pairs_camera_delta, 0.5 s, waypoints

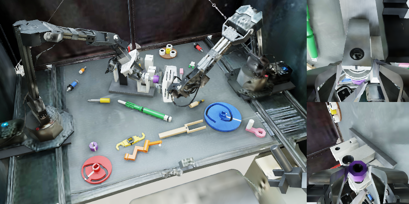R 22 -100 1131, -38 -26 89, -10 96 25, 34. L -42 -111 1135, 53 65 54, 16 -70 69, 48. Camera 864, 0 -67 -74

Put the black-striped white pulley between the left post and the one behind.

R: position x=-4 y=+0 z=+1 rotation rx=+0.0 ry=+0.0 rz=+0.1 grip=-7 | L: position x=-1 y=+0 z=+0 grip=-6
